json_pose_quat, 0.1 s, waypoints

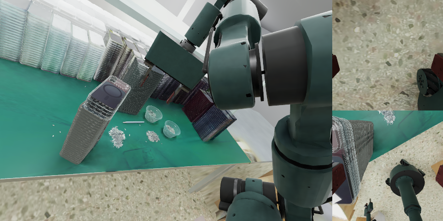R 590 -419 357, 0 0 -100, -85 -52 0, 86. L 363 412 -340, 23 1 -97, -2 -100 -1, 86. Base. Head -60 52. Camera 416 -30 551, 25 -85 -47, -66 -50 56
{"right": {"position": [0.590, -0.419, 0.357], "rotation": [0.000, 0.872, -0.490, 0.001], "gripper": 0.086}, "left": {"position": [0.363, 0.412, -0.340], "rotation": [0.006, -0.993, 0.009, -0.118], "gripper": 0.086}, "base": [0.000, 0.000, 0.000], "head": [-1.049, 0.901]}

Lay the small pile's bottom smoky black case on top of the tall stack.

{"right": {"position": [0.588, -0.421, 0.358], "rotation": [-0.001, 0.869, -0.494, 0.005]}, "base": [0.000, 0.000, -0.001], "head": [-1.047, 0.899]}
